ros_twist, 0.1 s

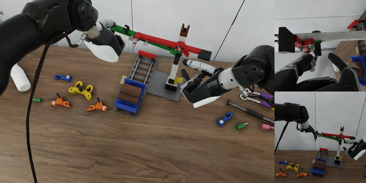R 550 -142 221, 66 75 -9, -8 -4 -100, 31, tips -9 129 179, -6 181 173, -12 129 110, -34 125 105, -51 127 109. L 648 88 261, 98 -12 -16, -14 15 -98, 12, tips 50 142 167, 47 175 162, 41 132 105, 62 128 97, 78 128 96. Camera 170 -50 759, 46 6 -88, 12 -99 -1

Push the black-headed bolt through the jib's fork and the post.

right_twist: {linear: {x: -0.022, y: -0.018, z: 0.002}, angular: {x: 0.00, y: 0.00, z: 0.00}}
right_gripper: {position: 0.036}
right_thumb: {thumb_x: 0.000, thumb_y: 0.000, thumb_z: 0.000}
right_index: {index_x: 0.000, index_y: 0.000, index_z: 0.000}
right_middle: {middle_x: 0.000, middle_y: 0.000, middle_z: 0.000}
right_ring: {ring_x: 0.000, ring_y: 0.000, ring_z: 0.000}
right_little: {little_x: 0.000, little_y: 0.000, little_z: 0.000}
left_twist: {linear: {x: 0.003, y: -0.001, z: 0.003}, angular: {x: 0.00, y: 0.00, z: 0.00}}
left_gripper: {position: 0.000}
left_thumb: {thumb_x: 0.000, thumb_y: 0.000, thumb_z: 0.000}
left_index: {index_x: 0.000, index_y: 0.000, index_z: 0.000}
left_middle: {middle_x: 0.000, middle_y: 0.000, middle_z: 0.000}
left_ring: {ring_x: 0.000, ring_y: 0.000, ring_z: 0.000}
left_little: {little_x: 0.000, little_y: 0.000, little_z: 0.000}
